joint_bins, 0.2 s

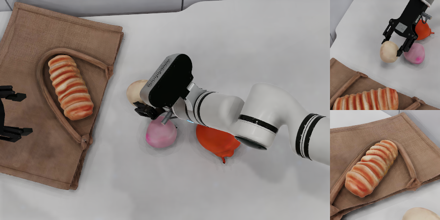R joints 67 102 -161 -55 66 17 16, 467 29 70, 43 48 -77, 77 -64 3, 50. L joints -68 -78 82 -25 -80 -88 128, 411 256 174, 12 -63 -77, -98 -19 0, 59. Camera 159 19 932, 30 -2 -95, -7 -100 0

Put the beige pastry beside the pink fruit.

125 134 129 124 161 128 76 38 128 128 128 128 128 128 128 255
